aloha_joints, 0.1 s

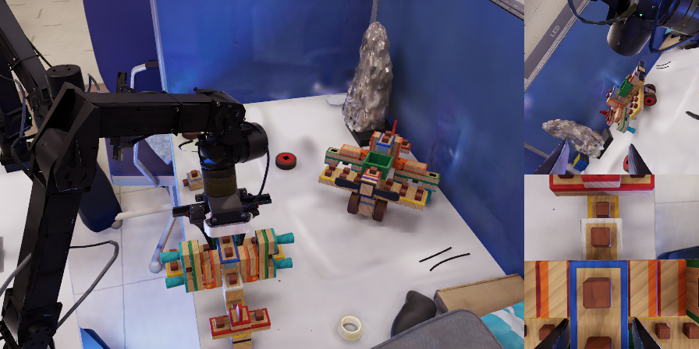R joints 17 114 95 -81 21 122, 341 -252 104, -8 -39 -92, -98 20 0, 46. L joints -54 85 33 58 -25 59, 297 -7 235, 84 -54 4, -29 -53 -80, 44. Camera 161 -819 740, 31 71 -63, 92 -40 0
[-0.947, 1.489, 0.574, 1.009, -0.430, 1.024, 0.51, 0.297, 1.990, 1.658, -1.408, 0.367, 2.129, 0.52]

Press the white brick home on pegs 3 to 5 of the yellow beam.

[-0.947, 1.489, 0.574, 1.009, -0.430, 1.024, 0.52, 0.296, 1.991, 1.661, -1.414, 0.361, 2.127, 0.52]
